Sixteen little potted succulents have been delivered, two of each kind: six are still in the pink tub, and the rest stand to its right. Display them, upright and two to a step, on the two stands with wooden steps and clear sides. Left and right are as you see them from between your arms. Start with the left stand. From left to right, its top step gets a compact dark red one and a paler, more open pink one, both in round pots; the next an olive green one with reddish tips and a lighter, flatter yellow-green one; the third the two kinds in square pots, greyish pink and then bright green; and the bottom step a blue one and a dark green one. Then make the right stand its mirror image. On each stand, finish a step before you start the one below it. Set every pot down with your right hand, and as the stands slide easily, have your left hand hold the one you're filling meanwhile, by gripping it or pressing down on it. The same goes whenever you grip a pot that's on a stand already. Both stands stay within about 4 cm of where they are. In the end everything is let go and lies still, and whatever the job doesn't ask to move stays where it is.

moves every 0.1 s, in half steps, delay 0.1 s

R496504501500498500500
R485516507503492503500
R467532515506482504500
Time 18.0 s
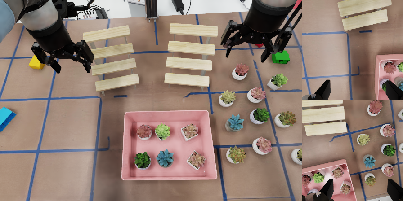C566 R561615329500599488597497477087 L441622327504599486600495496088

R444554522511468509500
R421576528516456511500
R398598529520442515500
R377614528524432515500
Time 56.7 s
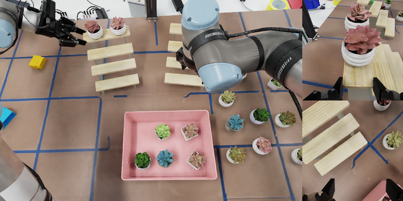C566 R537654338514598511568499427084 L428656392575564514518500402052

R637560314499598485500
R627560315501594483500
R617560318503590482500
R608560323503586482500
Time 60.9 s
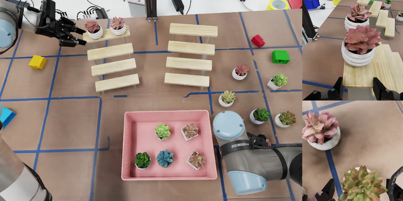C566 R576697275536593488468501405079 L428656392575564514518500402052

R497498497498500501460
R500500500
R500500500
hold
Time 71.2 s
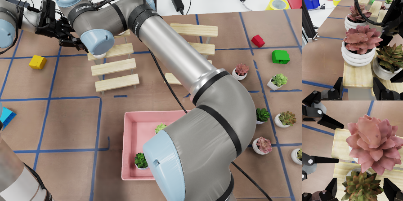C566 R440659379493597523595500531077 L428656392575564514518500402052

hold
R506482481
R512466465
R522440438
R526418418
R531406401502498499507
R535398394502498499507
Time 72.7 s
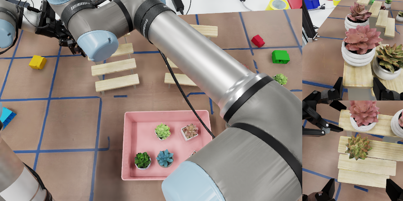C566 R446643362492597523595500531084 L428656392575564514518500402052

hold
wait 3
R508504506
R528508516502504499500
R562516530502508499500
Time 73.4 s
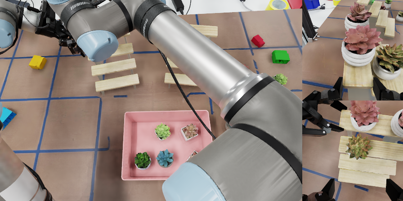C566 R446642362492597523595500531084 L428656392575564514518500402052

R605528545502514499500
R649536556504520501500
R693548563504524501500
R732558561506530500500
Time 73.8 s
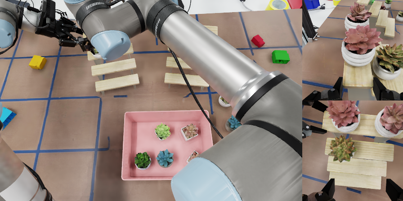C566 R457645366493597525596500527084 L428656392575564514518500402052

R691546545504524501500
R716554535504528501500
R740560518506530500500
R695548510504524501500
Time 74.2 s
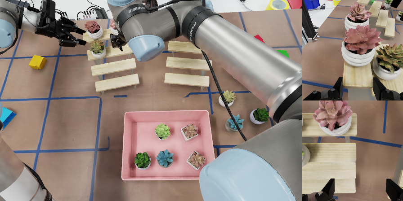C566 R482651373496596527599500516084 L428656392575564514518500402052

R725558494506528500500
R748564473506532500500
R701552472506526500500
R724560452506530500500
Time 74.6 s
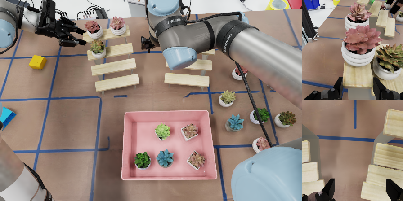C566 R509658373499595530600500504084 L428656392575564514518500402052

R735564427506532500500
R688552436504526501500
R699556414506528500500
R699558395506530500500
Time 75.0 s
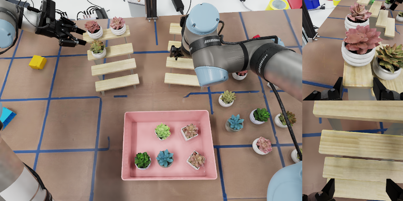C566 R535665366503595532600500492084 L428656392575564514518500402052

R703562374506532498500
R697562362506532498500
R677558358506532498500
R648550367506528498500
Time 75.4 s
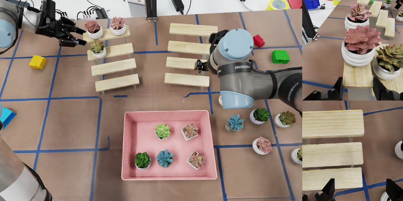C566 R558672353507594534598500479084 L428656392575564514518500402052

R616540386504522499500
R581530412504516499500
R551518443502510499500
R529512465502506499500
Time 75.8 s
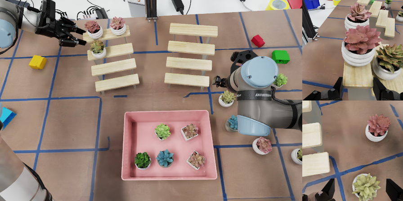C566 R573677339511593535595500470084 L428656392575564514518500402052

R515506482
R508504491
R504502494
R503502497
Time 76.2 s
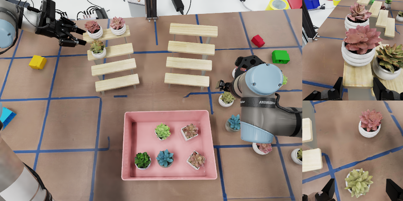C566 R576678336512593536595500468084 L428656392575564514518500402052

hold
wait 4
R498512501
R498524501
R498536501
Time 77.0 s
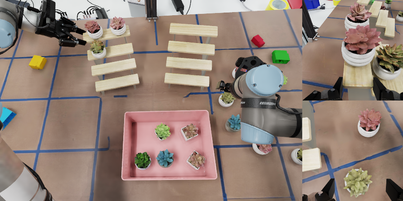C566 R576678336512593536595500468084 L428656392575564514518500402052

R497544499
R497548499
R497542499
R497544499
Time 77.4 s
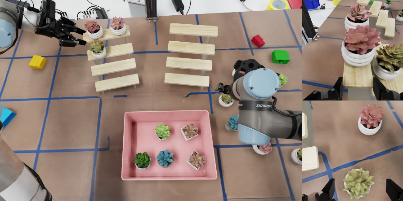C566 R576682336512593536595500468084 L428656392575564514518500402052

R497544499
R497548499
R497550499
R497552499
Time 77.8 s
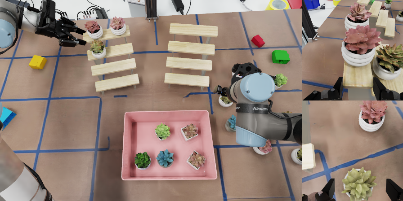C566 R576687336512593536595500468084 L428656392575564514518500402052

R499552498
R499548498
R499540498
R499534498
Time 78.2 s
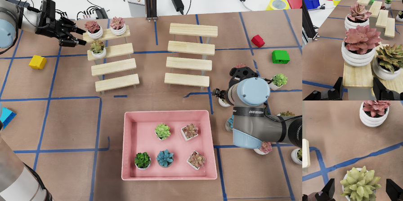C566 R576694336512593536595500468084 L428656392575564514518500402052

R499524498498500501460
R499516498498500501460
R499510498498500501460
R498506501
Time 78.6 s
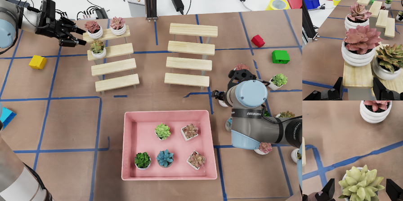C566 R576697336512593536595500468079 L428656392575564514518500402052

R498504501500500500460
R498502501500500500460
R498502501500500500460
R499502498500500500460
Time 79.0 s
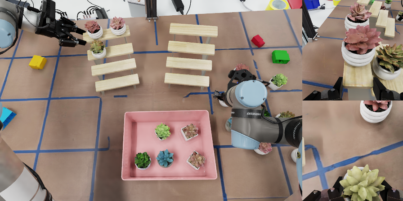C566 R576697336512593536595500468060 L428656392575564514518500402052

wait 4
R499478498
R499452498
R485410494
R475374494
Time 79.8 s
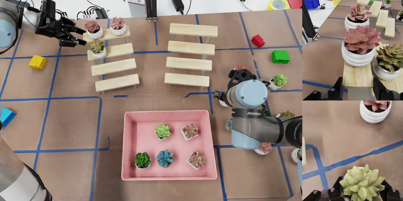C566 R576695336512593535595500468060 L428656392575564514518500402052

R440362484
R412362474
R421396477
R439430482
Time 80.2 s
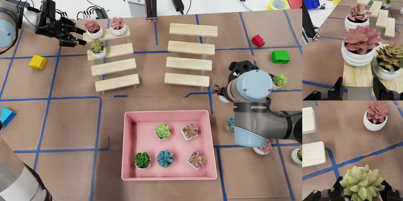C566 R570680334512593535595500468060 L428656392575564514518500402052

R463458489
R482478495
R491486499
R496492501
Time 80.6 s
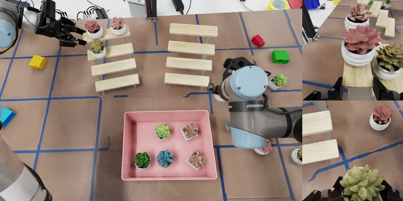C566 R565674332512593535595500468060 L428656392575564514518500402052

hold
hold
R503504501
R504504501
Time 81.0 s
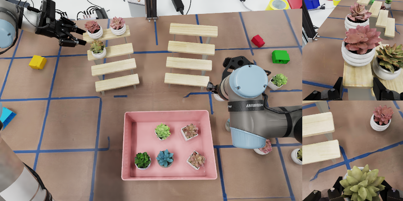C566 R564673332512593536595500468060 L428656392575564514518500402052

R504504501
R502504499
R501504497
R499504498
hold
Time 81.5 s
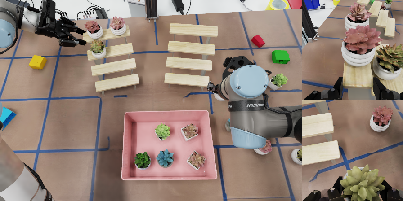C566 R564673333512593536595500468060 L428656392575564514518500402052

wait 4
R494496506500498500490
R476490529500492500490
R447482564500484500490
R412470603500472500490
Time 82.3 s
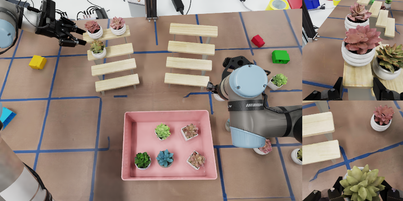C566 R563673334512593536595500469060 L428656392575564514518500402052

R370460637498462501490
R330452661498452501490
R289446677498444501490
R326458637500454500490
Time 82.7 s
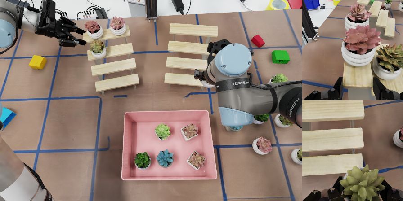C566 R550669348506593536598500482060 L428656392575564514518500402052

R298458636500450500490
R273458629500446500490
R315468598500458500490
R285466596500452500490
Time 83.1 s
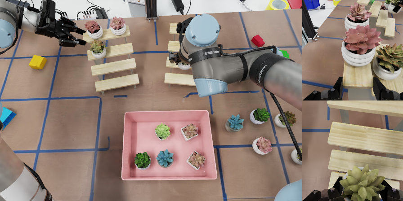C566 R526664366498593537600500504060 L428656392575564514518500402052

R267468585502450499490
R245468575502446499490
R295476555502458499490
R298478539500458500490
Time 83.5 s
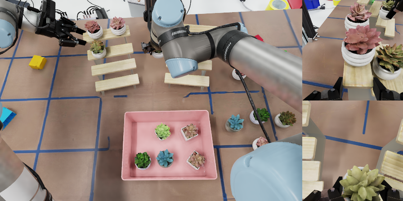C566 R499660377491593536597500524060 L428656392575564514518500402052

R315482525500462500490
R331484518500466500490
R362488509500472500490
R407492505500482500490
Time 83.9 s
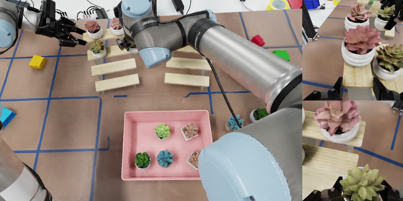C566 R476658380486593534592500539060 L428656392575564514518500402052

R444496502500488500490
R471498501500494500490
R485498501
R492498501
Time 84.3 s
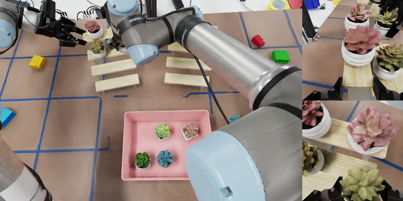C566 R468657381484593533590500544060 L428656392575564514518500402052

R496498501
hold
hold
hold
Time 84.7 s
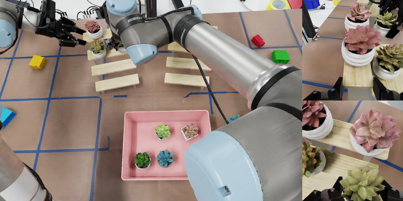C566 R467657381483593533589500545060 L428656392575564514518500402052

hold
R498510507
R494518513
R490528520
R489526518
R491526518
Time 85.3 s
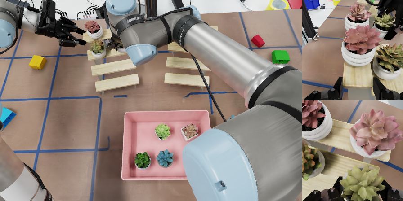C566 R467658382483593533589500545060 L428656392575564514518500402052

R493526517
R496522512
R497518509
R500510506503502501517
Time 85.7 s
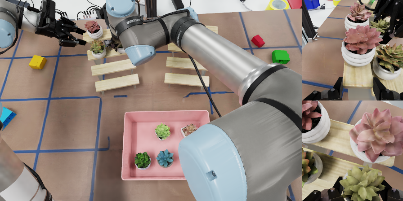C566 R465662384483593533589500545060 L428656392575564514518500402052

R499506504503502501517
R501502504502502499517
R503504501500500500517
R502504499500500500517
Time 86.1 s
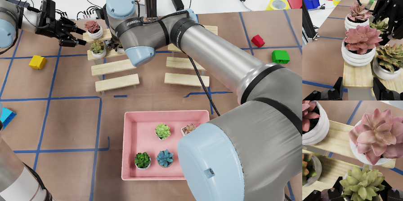C566 R465663385483593534590500545067 L428656392575564514518500402052

hold
hold
hold
hold
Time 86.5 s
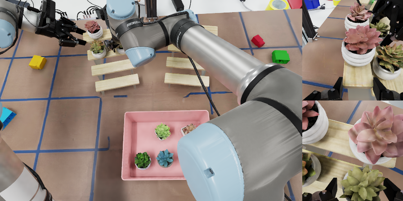C566 R465663384483593534590500545077 L428656392575564514518500402052

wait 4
R508480485
R517464467
R524448452
R531438439
R533434434500500500492
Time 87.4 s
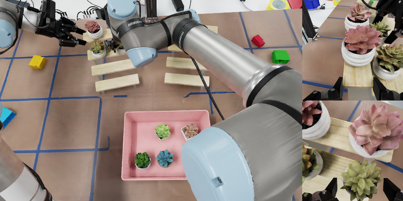C566 R467660381483593533589500545077 L428656392575564514518500402052

R534432432500500500492
R527446447500500500492
R517464463
R510478478
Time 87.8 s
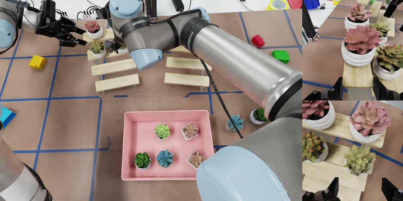C566 R471653374483593534589500545070 L428656392575564514518500402052

R504490488
R502494493
R501498496
hold
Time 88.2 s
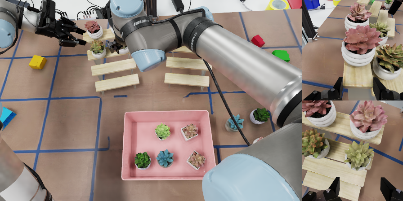C566 R472651372483593534589500545069 L428656392575564514518500402052

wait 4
R502500499500502500500
R506502494497506499500
R516506484496514499500
R524510471494522500500
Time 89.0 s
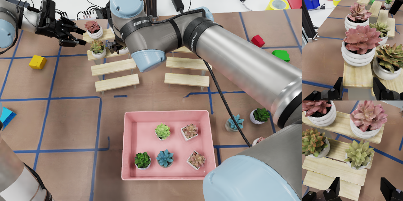C566 R472651372483593533590500544069 L428656392575564514518500402052

R537514458492532501500
R547518445490542501500
R560522432487550500500
R569526421485558501500
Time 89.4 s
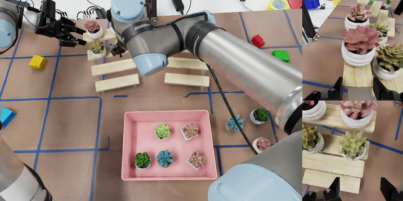C566 R476652367487594532595502532069 L428656392575564514518500402052

R578530409485566501500
R587532400487572500500
R595534391487578498500
R602536382489582497500
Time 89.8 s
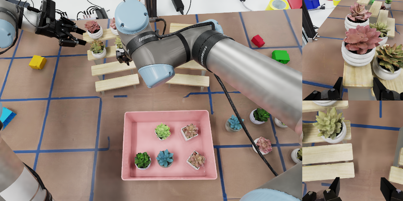C566 R485656357495596529600503506069 L428656392575564514518500402052

R607536377491584497500
R611538371494586494500
R614538366496588493500
R615538363499588492500
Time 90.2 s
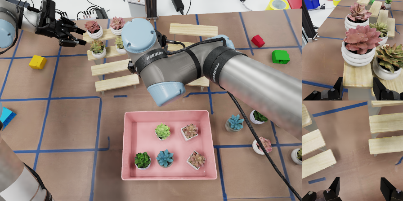C566 R497660342506597524596501472069 L428656392575564514518500402052

R615536363501586491500
R616536365503584491500
R613534368505580490500
R608532374507576489500
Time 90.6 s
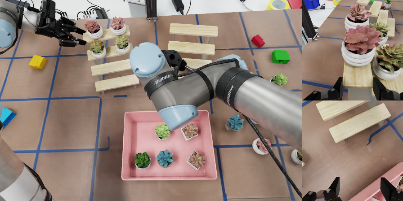C566 R511664326518596520580498439069 L428656392575564514518500402052

R602530380510572491500
R596528389510566491500
R587526398510558491500
R578522411510552491500
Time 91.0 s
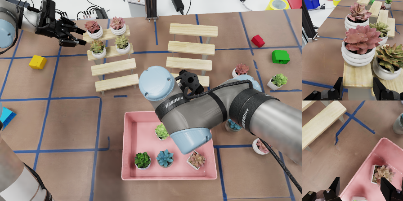C566 R523668311527595516557497418069 L428656392575564514518500402052

R566520424510542491500
R552516439508534493500
R538512456507524496500
R525508473503516497500
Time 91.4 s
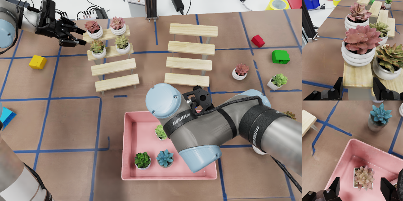C566 R532670302533593514541499409069 L428656392575564514518500402052

R514504485502508499500
R508502493
R503500497
hold
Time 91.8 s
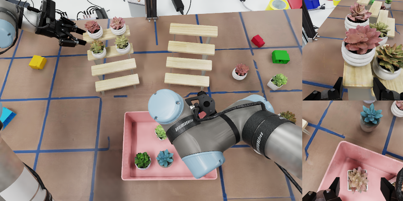C566 R534671299535593513536500407069 L428656392575564514518500402052

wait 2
R500512500
R500524500
R500536500500498500500
R500546500
R500550500499494498500
